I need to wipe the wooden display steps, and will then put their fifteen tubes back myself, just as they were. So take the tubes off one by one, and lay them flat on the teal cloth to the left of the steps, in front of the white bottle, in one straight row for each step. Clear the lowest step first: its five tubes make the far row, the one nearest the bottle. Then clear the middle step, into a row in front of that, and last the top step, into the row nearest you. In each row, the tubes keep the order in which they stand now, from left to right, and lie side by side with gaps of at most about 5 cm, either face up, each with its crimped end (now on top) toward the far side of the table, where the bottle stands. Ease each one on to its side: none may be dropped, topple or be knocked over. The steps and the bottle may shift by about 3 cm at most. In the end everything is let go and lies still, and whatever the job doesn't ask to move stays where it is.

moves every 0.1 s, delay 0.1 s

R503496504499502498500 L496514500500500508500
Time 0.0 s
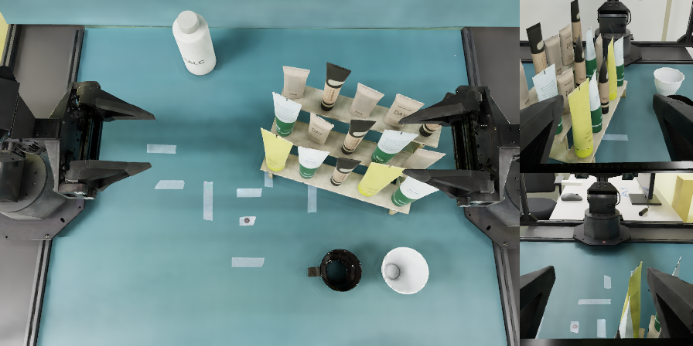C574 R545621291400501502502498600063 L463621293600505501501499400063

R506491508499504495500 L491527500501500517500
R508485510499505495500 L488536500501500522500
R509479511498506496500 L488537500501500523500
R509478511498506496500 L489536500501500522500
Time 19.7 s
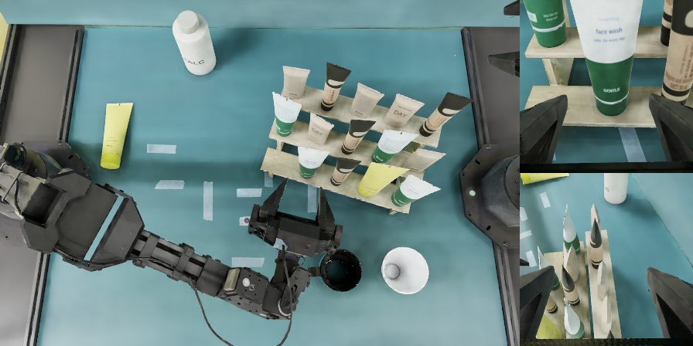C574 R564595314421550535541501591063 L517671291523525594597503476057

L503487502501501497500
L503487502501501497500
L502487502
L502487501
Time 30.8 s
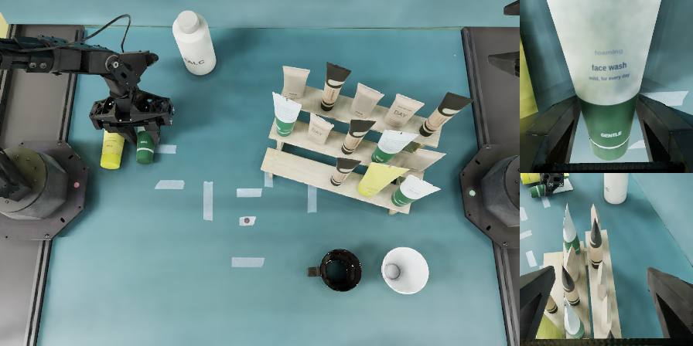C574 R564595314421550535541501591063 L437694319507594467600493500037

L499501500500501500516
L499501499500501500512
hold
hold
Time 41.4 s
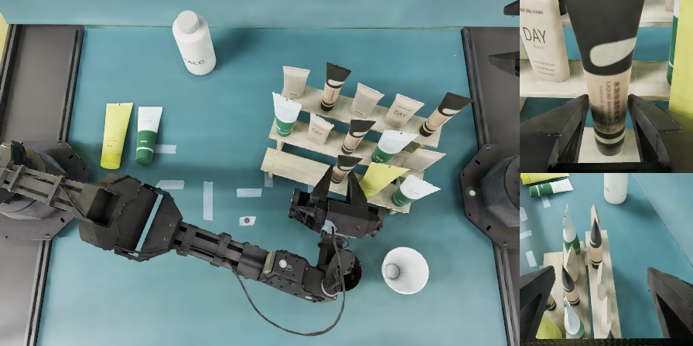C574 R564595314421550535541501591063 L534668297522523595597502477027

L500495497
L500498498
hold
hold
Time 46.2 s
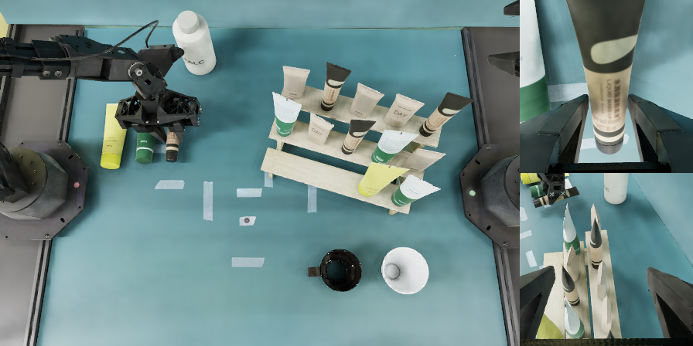C574 R564595314421550535541501591063 L452689319510597478599489496027

L494518499495497504490
L495516498496498504490
L496513498496497503490
L496512497496497503490
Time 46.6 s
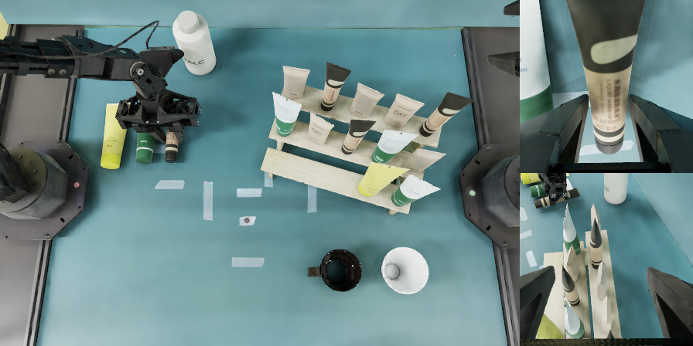C574 R564595314421550535541501591063 L452691320509597476599490497027

L496512498497498503490
L496512498497498503490
L497509499498498502490
L498505499
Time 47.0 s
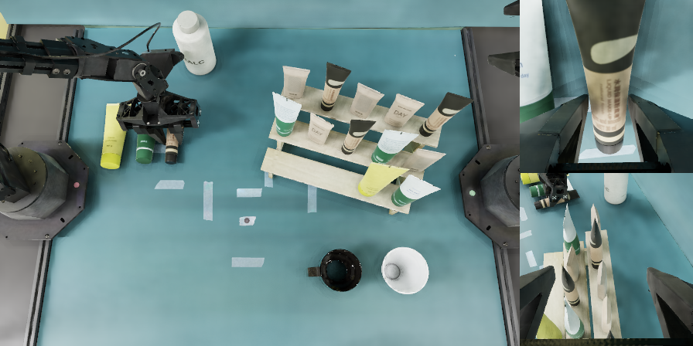C574 R564595314421550535541501591063 L451693319508596475600491498027

L499503499
L499502499
L499502499
L499502499
L499502499
L499502499
L499502499
L499502499
hold
L499501499500500501515
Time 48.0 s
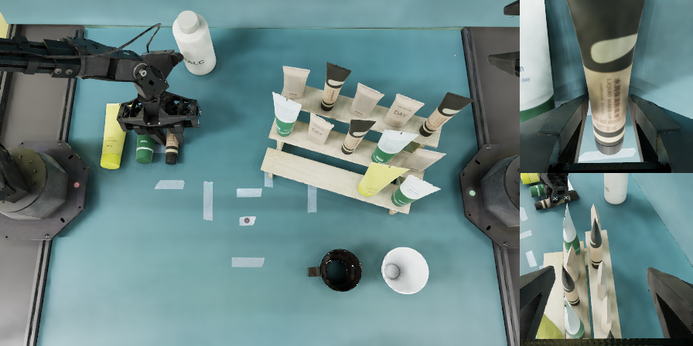C574 R564595314421550535541501591063 L451694319508596474600492500027

L499501499500500501515
L499502499499500501511
L499502499
L498501499
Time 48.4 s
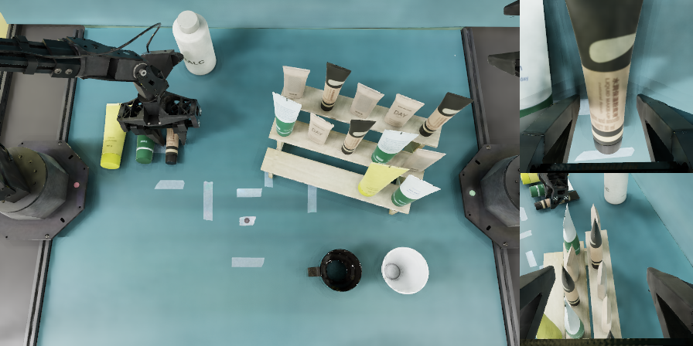C574 R564595314421550535541501591063 L451694319508596474600491500039

L498502499
hold
L501495502
L504488505
L509473505505502499500
L514459506511502497500
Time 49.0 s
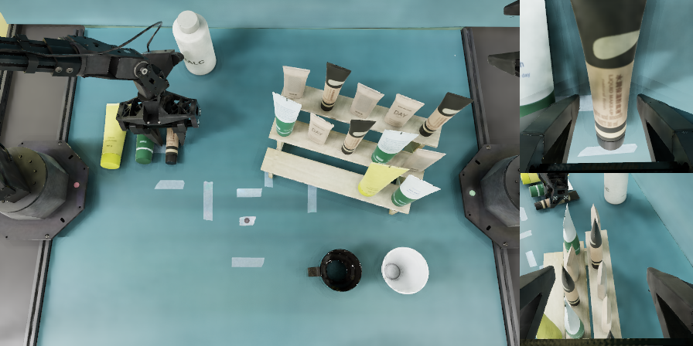C574 R564595314421550535541501591063 L451692319506596473600494500040

L526460498516504494500
L535469489518505494500
L533478489515505495500
L535481488516506494508
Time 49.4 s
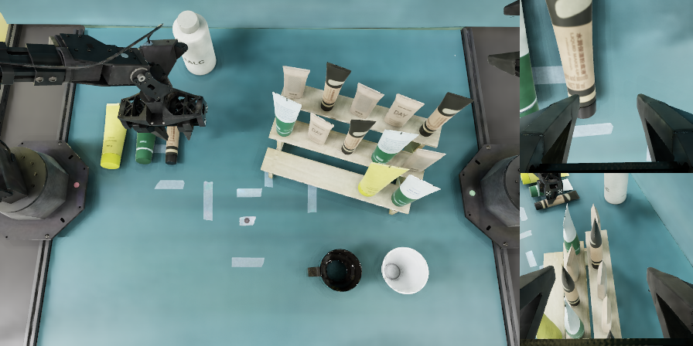C574 R564595314421550535541501591063 L457683318508599488600491496040

L538481488518505494508
L536483487516505494505
L537484486516506494505
L538485487517505494505
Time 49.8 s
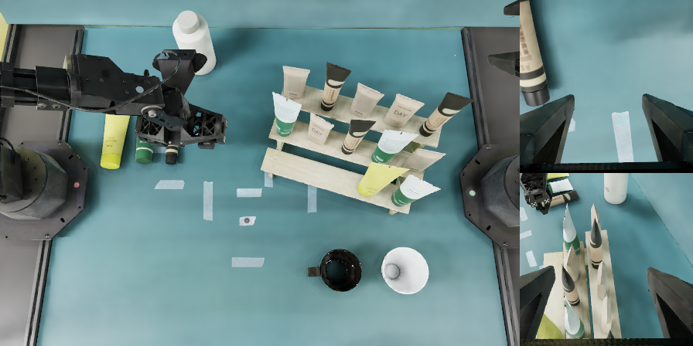C574 R564595314421550535541501591063 L468678313512599506599489490048

L535486487515506495500
L537485485516506495505
L539484485517505494500
L535486485515505495500
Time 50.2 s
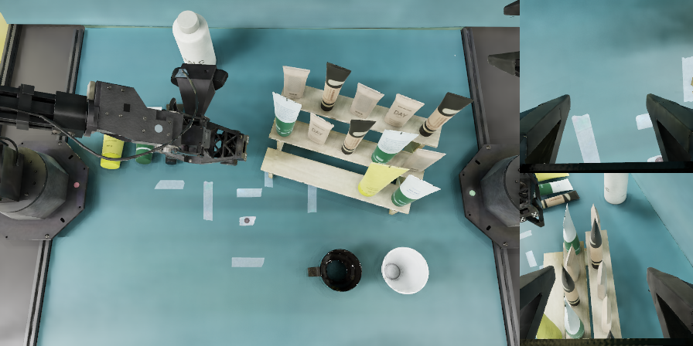C574 R564595314421550535541501591063 L480675307517595526598487484055

L536485483516506495505
L539485484517505495505
L535485486515505495500
L536484484516505494500
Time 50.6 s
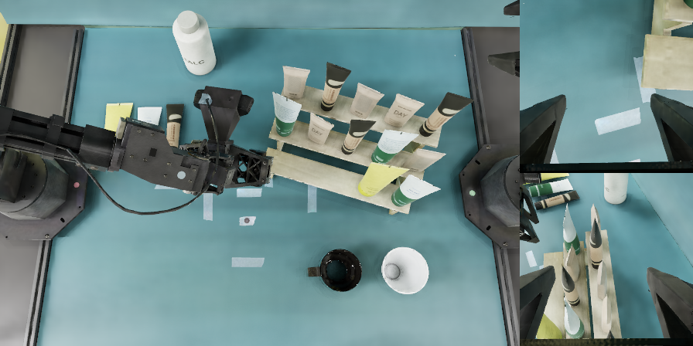C574 R564595314421550535541501591063 L489674302521589539596487477059

L539483483517505494500
L535484484515505494500
L536483482515505494500
L539482483517504494500
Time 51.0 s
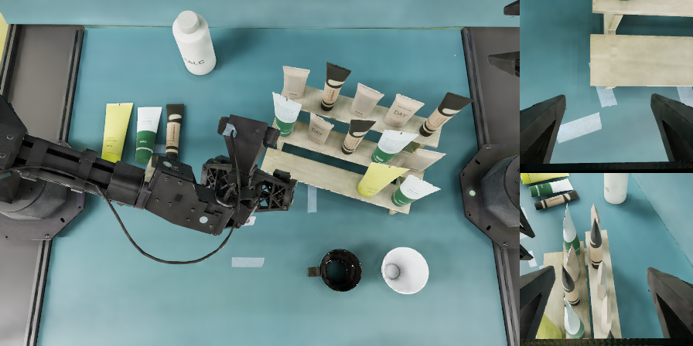C574 R564595314421550535541501591063 L500672297526580553595489470060

L535482485515504494500
L536481482515504494500
L539481482516505493500
L534482484515504493500
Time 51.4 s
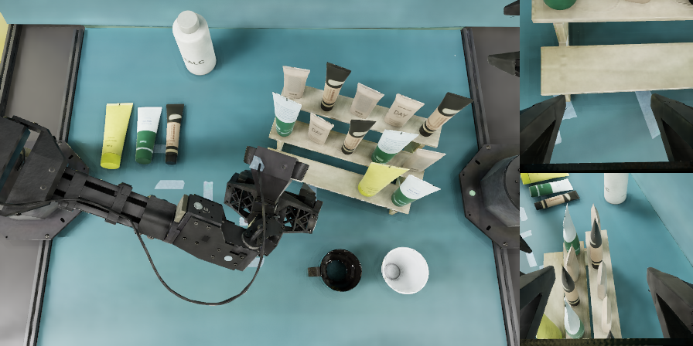C574 R564595314421550535541501591063 L511670292531569566593492464060

L536481482515504493500
L539479481516504493500
L534479484514504493500
L535479483515504493500
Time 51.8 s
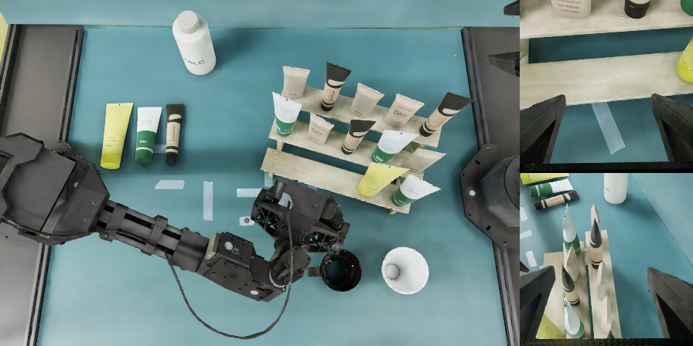C574 R564595314421550535541501591063 L522669287537554575591496459060

L538478483516505493500
L534478485515504493500
L530479488513504493500
L527479491512503492500
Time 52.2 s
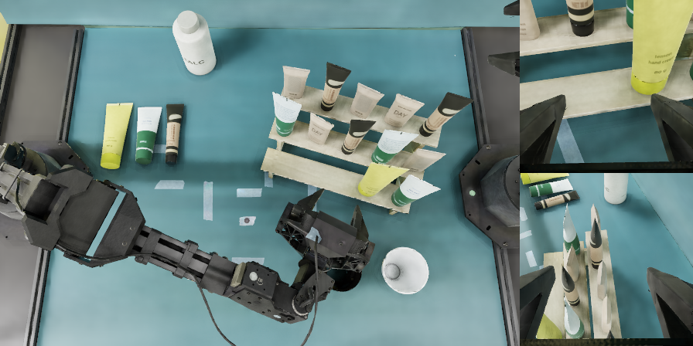C574 R564595314421550535541501591063 L533669283542539582589501454060

L524479494511503493500
L520479494509503493500
L516478494507502494500
L511479497504501494500
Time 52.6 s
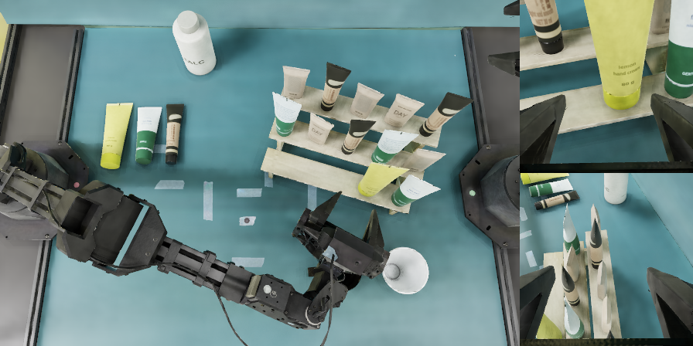C574 R564595314421550535541501591063 L540669282545528585587504452060

L508480501502501495500
L507481503501501495500
L508481505500500495500
L508481507500500495500
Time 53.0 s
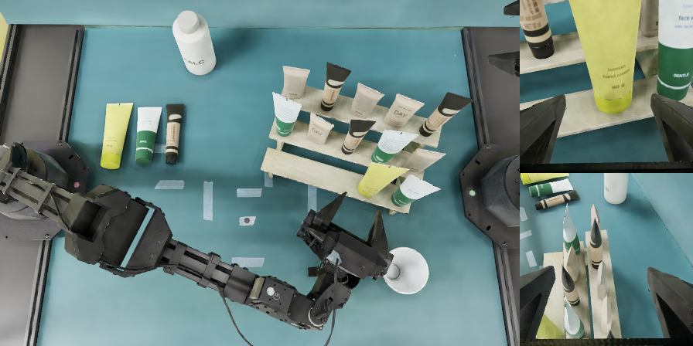C574 R564595314421550535541501591063 L542670282547526585587505451060

L507481506500500495500
L506479503500500495500
L505478501500500495500
L504478499500500495500
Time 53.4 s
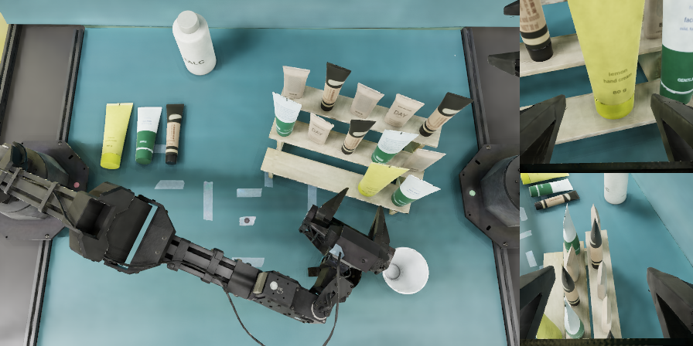C574 R564595314421550535541501591063 L543671284546526585587505451060

L503478499501500496500
L503478499501500496500
L503481499500500496500
L502484499500500497500
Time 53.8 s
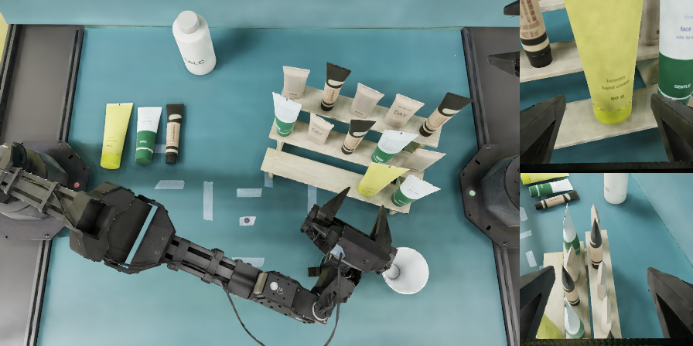C574 R564595314421550535541501591063 L544669284547524585587504451060

L501488499
L500489499
L500493499
L500495499
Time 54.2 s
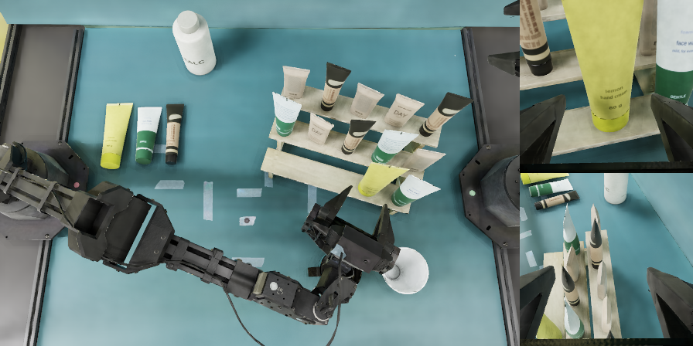C574 R564595314421550535541501591063 L544666284547524585587502451060

hold
hold
hold
L504505508500498500500
L507509514500496499500
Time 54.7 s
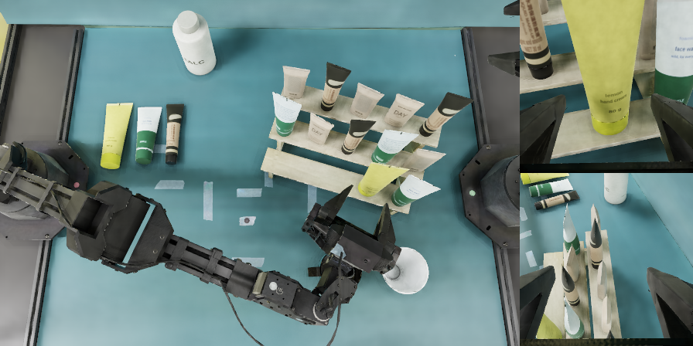C574 R564595314421550535541501591063 L544665284547523585587501451060

L507515516500495500500
L506520519500496502500
L505519517500497502500
L505519514
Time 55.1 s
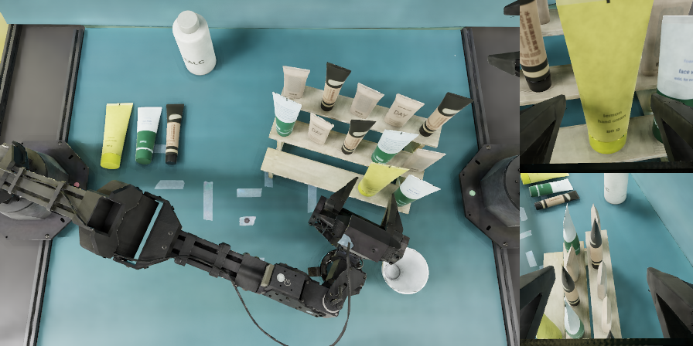C574 R564595314421550535541501591063 L547664288544523587589499455060

L504518510
L504518508
L504517508
L505517509
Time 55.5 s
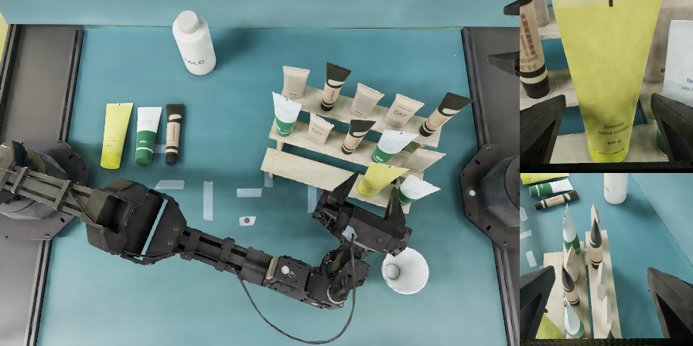C574 R564595314421550535541501591063 L548666291543523587590499456060

L505517509
L503516507
L501516505
L500516503
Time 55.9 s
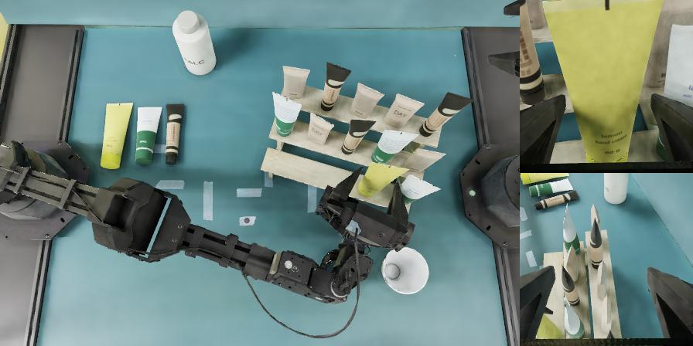C574 R564595314421550535541501591063 L549666293543523587590499456060

L500515502
L500515502
L500515502
L500512503
L500506503
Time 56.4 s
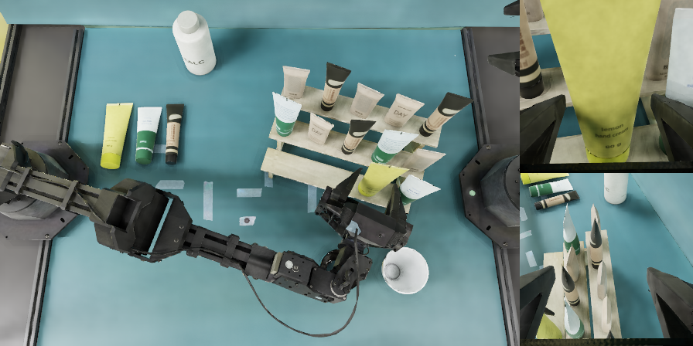C574 R564595314421550535541501591063 L550669293543523587590500456060

L500503502
hold
L499502500
hold
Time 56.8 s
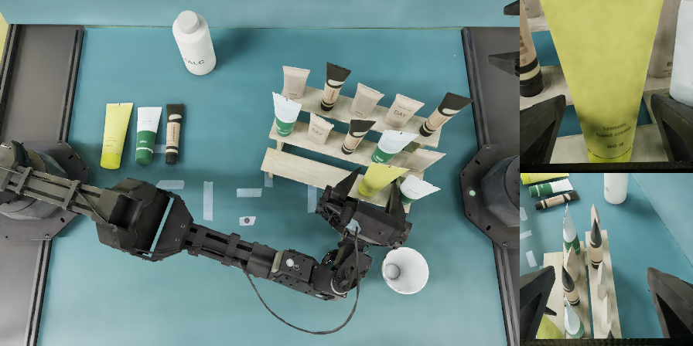C574 R564595314421550535541501591063 L550670294543523587590501456060

hold
L500500499500501500471
L500500499500501500471
L500498499500500500482
L500497500500500500490
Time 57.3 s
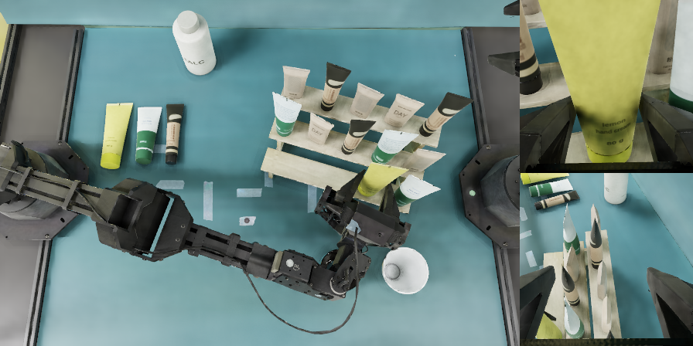C574 R564595314421550535541501591063 L550671294543523587589501455042

L500497500500500500490
L500497500500500500490
L499486497
L497473494
L498475494
L499480495
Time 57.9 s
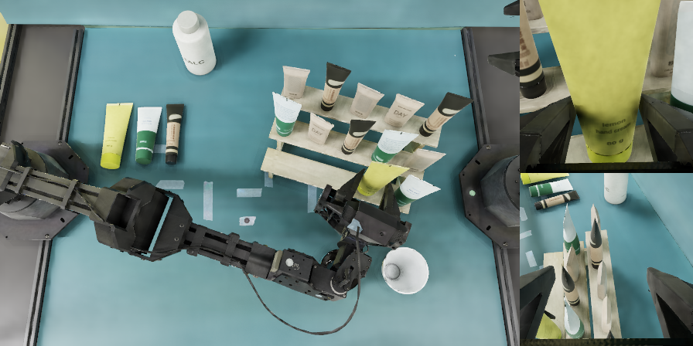C574 R564595314421550535541501591063 L549668294542524587590503456042

L500488496
L500490497
L500490497
L500490496
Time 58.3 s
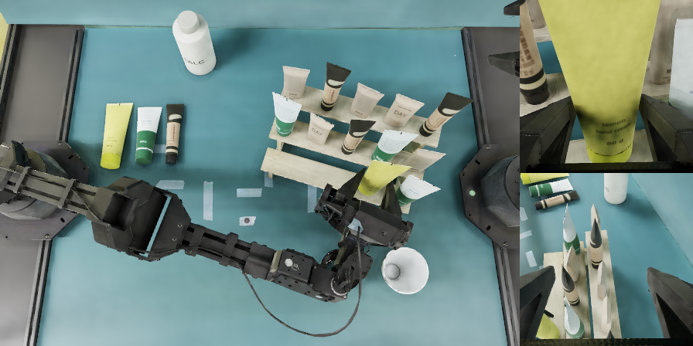C574 R564595314421550535541501591063 L549667293542524587590502456042

L500491497
L500495498
L500498499
hold
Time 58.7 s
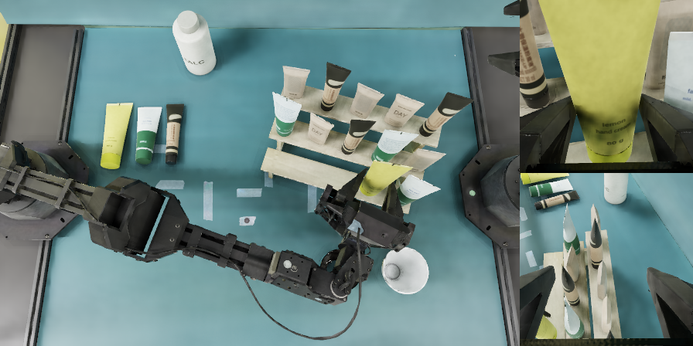C574 R564595314421550535541501591063 L549665292543524587590501455042

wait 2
L490499489495499501490
L481497478490498502490
L484496479491499500490
L477499480488499501490
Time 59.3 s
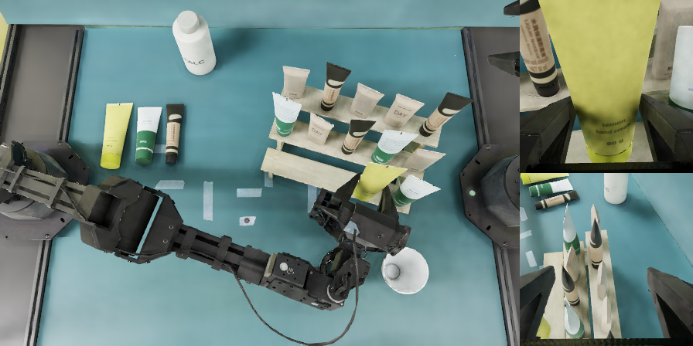C574 R564595314421550535541501591063 L545663289541529586590500457042

L469503486484497503490
L473501492486497502490
L470503496485497502490
L464508498483497504490
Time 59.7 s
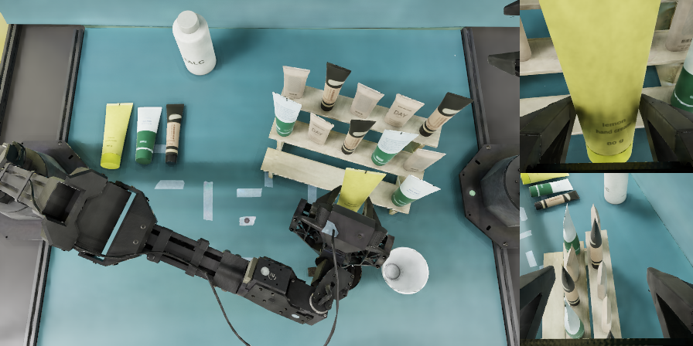C574 R564595314421550535541501591063 L535663284538545581591495460042

L470507499486497503490
L469508501485497503490
L464512504483497504490
L470510504486497503490
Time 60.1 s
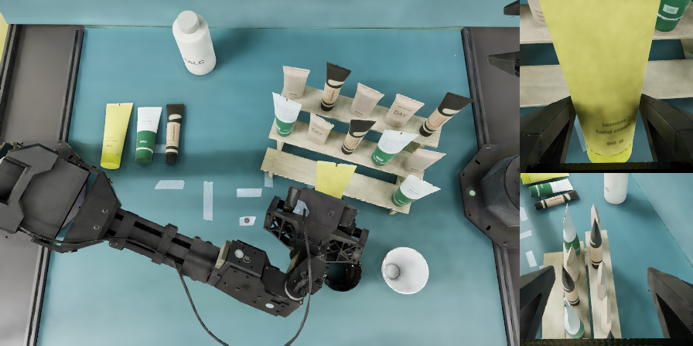C574 R564595314421550535541501591063 L525663284535558573592491463042

L469511509486496503490
L465514511483496504490
L471513510486496504490
L470513512485496504490
